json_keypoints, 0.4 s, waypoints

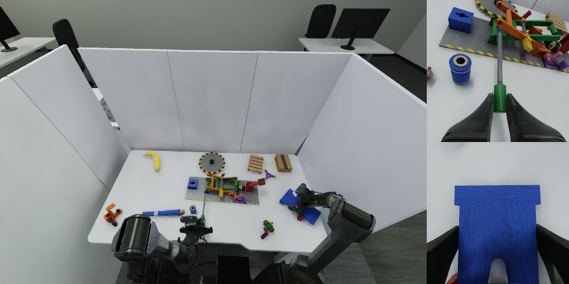R 333 -405 27, 31 32 -89, 72 -69 1, 91. L 192 92 77, 76 -20 -61, -2 -96 29, 15. Camera -95 19 944, 68 4 -73, 5 -100 0
{"right": {"points": [294.9, -443.5, 134.2, 292.5, -366.6, 26.8, 372.7, -442.9, 27.3]}, "left": {"points": [100.1, 116.3, 150.7, 191.3, 75.0, 82.2, 192.2, 109.0, 72.1]}}

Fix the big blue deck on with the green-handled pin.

{"right": {"points": [291.5, -410.2, 203.0, 286.5, -337.5, 95.6, 366.6, -395.8, 98.0]}, "left": {"points": [100.1, 116.2, 150.6, 191.5, 82.5, 79.8, 192.0, 101.6, 74.1]}}
